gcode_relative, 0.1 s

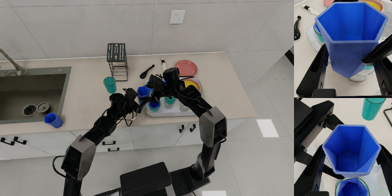R 407 -121 217, 44 77 -46, 87 -49 0, 67. L 405 -117 184, 47 -85 -25, -88 -48 0, 60. Camera -3 -3 869, 49 -16 -85, -28 -96 2

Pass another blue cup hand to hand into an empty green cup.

T1 G91 G1 X0.0 Y1.0 Z-0.2 A0.4 B-0.3 C0.0 S25.7
T2 G91 G1 X0.9 Y0.5 Z-0.4 A0.0 B0.0 C0.0 S27.4
